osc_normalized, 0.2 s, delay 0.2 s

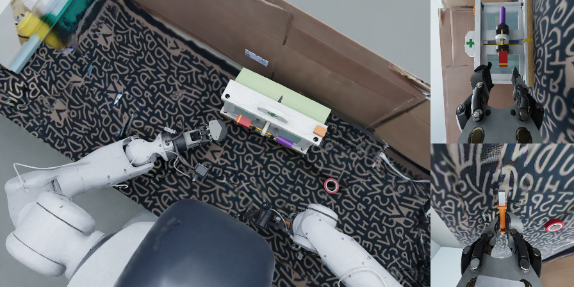R 278 -199 52, -1 2 -100, 99 14 -1, 10. L 397 121 98, 74 -67 1, 0 0 -100, 40. Camera 185 14 1272, 14 9 -99, 53 -85 0

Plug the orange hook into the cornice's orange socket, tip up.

[0.058, -0.014, 0.054, -0.013, 0.020, 0.012, 1.00, 0.000, 0.029, 0.013, -0.039, 0.038, 0.036, 0.32]
